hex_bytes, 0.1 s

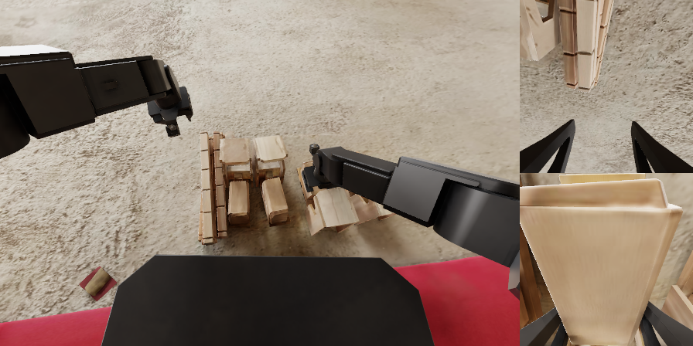R 194 675 323, 3 100 -1, 98 -2 17, 60. L -227 510 458, 0 99 17, -96 5 -27, 55. Base. Camera 762, 1 87 49, 100 -1 0

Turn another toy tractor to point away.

8087F48028068057FBD01800800800800800800732800800800
